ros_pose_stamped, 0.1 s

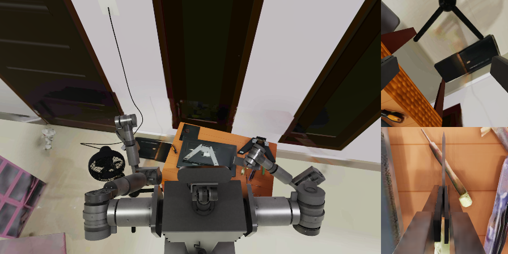R 384 -285 36, 35 -12 -93, -30 -95 1, 2. L 458 411 117, -1 -1 -100, 68 73 -2, 80. Camera -198 27 1380, 54 2 -84, 0 -100 -2
right_pose: {position: {x: 0.3837, y: -0.2851, z: 0.0365}, orientation: {x: 0.971, y: -0.147, z: 0.187, w: 0.032}}
right_gripper: {position: 0.0017}
left_pose: {position: {x: 0.4579, y: 0.4108, z: 0.1173}, orientation: {x: -0.367, y: -0.930, z: 0.008, w: 0.001}}
left_gripper: {position: 0.0800}

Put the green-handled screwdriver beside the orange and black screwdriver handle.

right_pose: {position: {x: 0.3847, y: -0.2845, z: 0.0497}, orientation: {x: 0.971, y: -0.146, z: 0.189, w: 0.031}}
right_gripper: {position: 0.0000}
left_pose: {position: {x: 0.4578, y: 0.4111, z: 0.1174}, orientation: {x: -0.367, y: -0.930, z: 0.008, w: 0.001}}
